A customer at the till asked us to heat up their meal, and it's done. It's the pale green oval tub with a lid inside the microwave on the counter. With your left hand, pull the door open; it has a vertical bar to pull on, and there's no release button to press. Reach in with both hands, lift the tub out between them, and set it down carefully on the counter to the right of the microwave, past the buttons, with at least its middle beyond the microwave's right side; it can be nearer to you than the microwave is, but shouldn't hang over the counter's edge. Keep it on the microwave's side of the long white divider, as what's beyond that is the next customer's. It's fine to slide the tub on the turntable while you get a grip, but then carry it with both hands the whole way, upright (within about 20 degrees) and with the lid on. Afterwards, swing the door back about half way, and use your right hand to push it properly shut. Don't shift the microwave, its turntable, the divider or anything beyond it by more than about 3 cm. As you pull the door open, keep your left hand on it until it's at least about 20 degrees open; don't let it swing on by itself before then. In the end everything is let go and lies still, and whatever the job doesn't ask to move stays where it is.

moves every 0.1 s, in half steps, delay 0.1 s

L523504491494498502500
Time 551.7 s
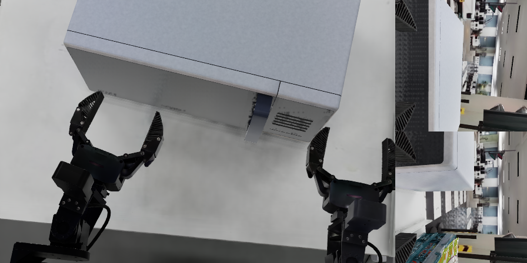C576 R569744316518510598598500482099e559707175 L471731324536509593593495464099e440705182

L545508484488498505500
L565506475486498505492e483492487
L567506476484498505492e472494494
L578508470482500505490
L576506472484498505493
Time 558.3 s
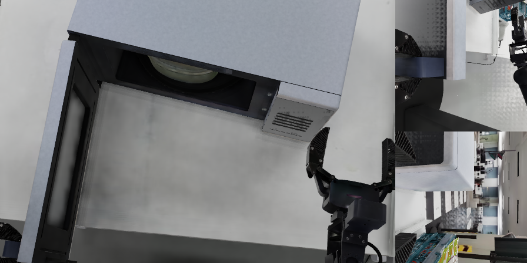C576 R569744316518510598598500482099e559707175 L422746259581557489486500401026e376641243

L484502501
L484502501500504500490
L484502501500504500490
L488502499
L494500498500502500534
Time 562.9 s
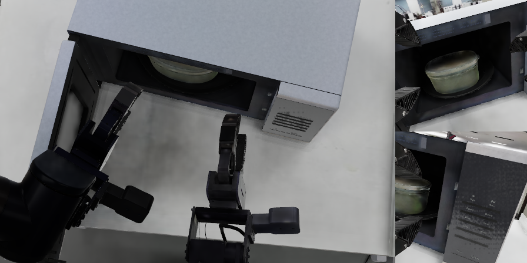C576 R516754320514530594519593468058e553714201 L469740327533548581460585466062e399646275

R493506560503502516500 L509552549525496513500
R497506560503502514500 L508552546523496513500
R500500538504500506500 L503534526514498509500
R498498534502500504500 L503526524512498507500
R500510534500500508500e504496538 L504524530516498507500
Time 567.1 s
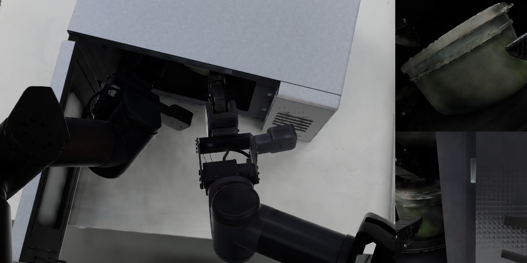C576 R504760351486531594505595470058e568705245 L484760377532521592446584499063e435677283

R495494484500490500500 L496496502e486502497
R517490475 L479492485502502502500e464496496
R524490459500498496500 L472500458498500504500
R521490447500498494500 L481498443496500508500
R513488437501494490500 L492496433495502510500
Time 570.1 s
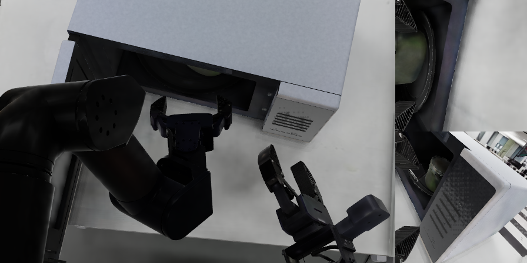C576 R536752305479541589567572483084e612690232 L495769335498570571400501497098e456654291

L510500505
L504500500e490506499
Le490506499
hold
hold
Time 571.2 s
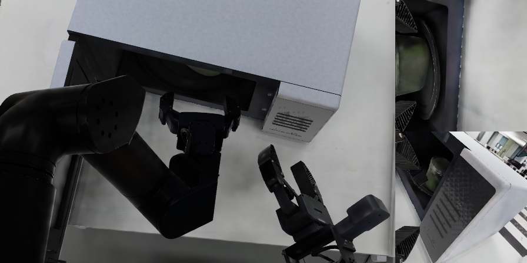C576 R536752305479541589567572483084e612690232 L499767338499563577401487509095e457657291

L512494509517522525493
L513490513517522523492
L513492511517522523494
L513490511519522523492e492518496
L516492509517522523494
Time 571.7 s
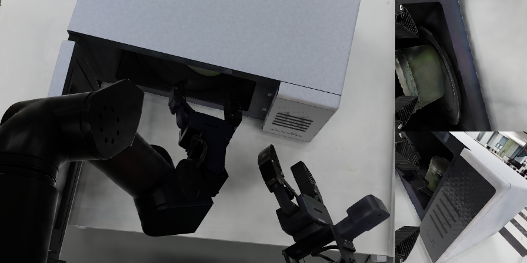C576 R536752305479541589567572483084e612690232 L503764340504550587410463525084e457661290

L513492511517520523492
L515488513519522523494
L513490511517522523492
L515490511517522523494
L517488511517522523492
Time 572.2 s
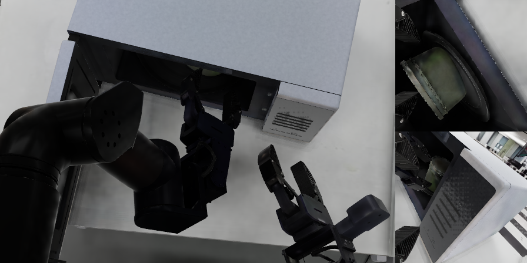C576 R536752305479541589567572483084e612690232 L506762343512538592427441534073e457663289

L518490509517522523494
L519490513517522521492
L519492517517520521495
L522496533513516519500
L527500548511514515500
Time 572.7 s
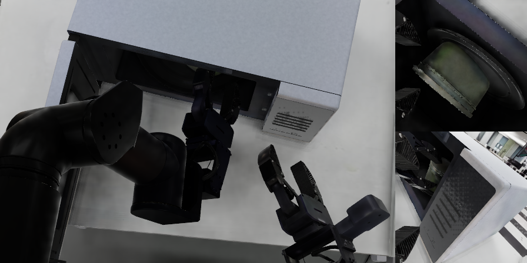C576 R536752305479541589567572483084e612690232 L510760347523529593446425537065e457665288

L529498558511512511500
L527502560508508508500
L525500559506504504500
L521498559
L517498555
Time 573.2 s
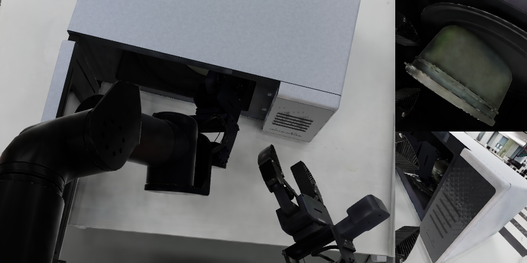C576 R536752305479541589567572483084e612690232 L517760361528525593455418536065e458670286

L515498551
L496498528502494500500
L478498507500490500500
L468502492498488500500e472508500
L462498490500488500500e464510498
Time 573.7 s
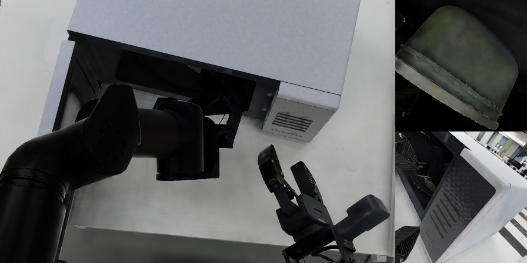C576 R536752305479541589567572483084e612690232 L516760368524524594454417533065e456674284

L459500486500488498500
L463502482500492498500
L457502482
L453500481
L457500482500502502500e444498499
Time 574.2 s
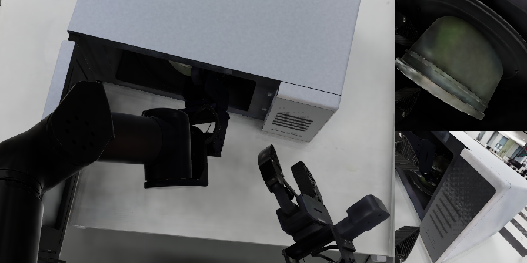C576 R536752305479541589567572483084e612690232 L504760364517524595451418530065e447674285

L463500480500506502500e444500497
L469502482
L479500485498504498500
L491494473
L498494458
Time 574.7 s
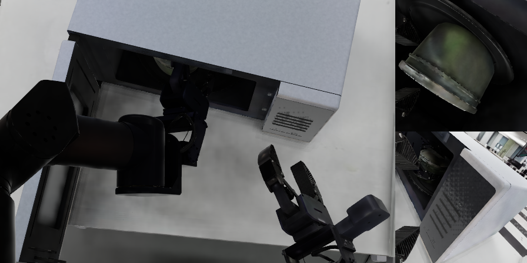C576 R536752305479541589567572483084e612690232 L498760360520525595452418531065e438674285

L503498452495492490500
L494500458491484479500
L492502460489480473510
L490504459486478471510
L490504459486476471514
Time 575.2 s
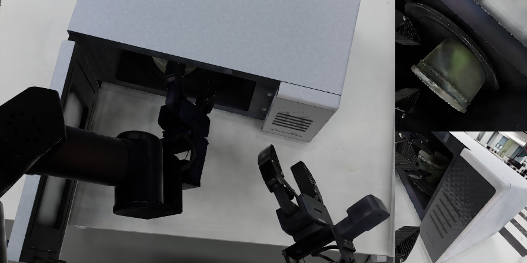C576 R536752305479541589567572483084e612690232 L496760350513528595438428530069e434675283

L488502459486476471509e471522480
L492508466486476469510e475524479
L491510475486476469507
L497512488488476469507
L494514496488476471505
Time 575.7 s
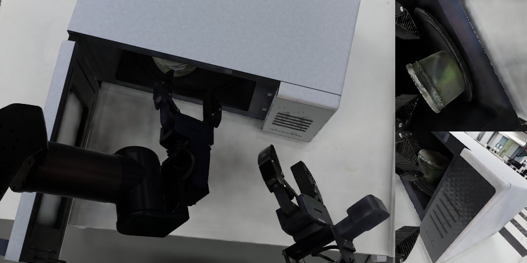C576 R536752305479541589567572483084e612690232 L493762342500539592414454520085e428680279

L494516498488476471506
L492516500488474471500
L492518500486474471506
L492516500488476471500
L494508502493486484500
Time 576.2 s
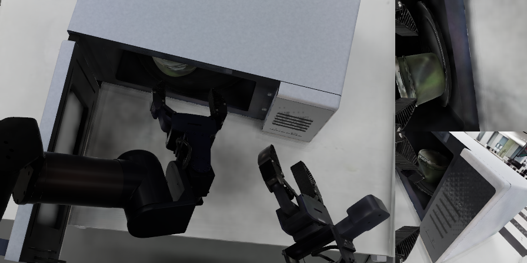C576 R536752305479541589567572483084e612690232 L492766342492551585402479503092e427685275

L494510500493486484500
L494510500491482477500
L494510500493486484500
L494510500493486484505
L494512500491482479505
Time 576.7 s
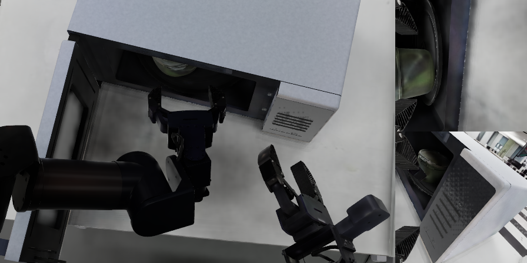C576 R536752305479541589567572483084e612690232 L491769341491558581400493493093e426687273

L496506500495488488500
hold
hold
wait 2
L493506520496502500500
L486514539492506500500
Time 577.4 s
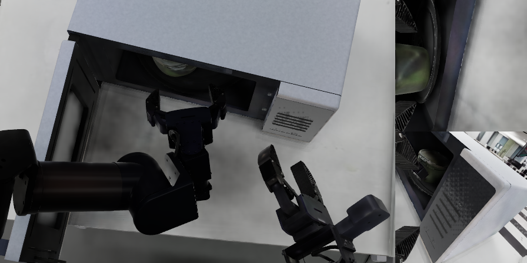C576 R536752305479541589567572483084e612690232 L491771342491563577401500488098e426688272

L479512557494506500500
L481510555494506500500
L486506541496504500500
L490504536
L494508528500502500500
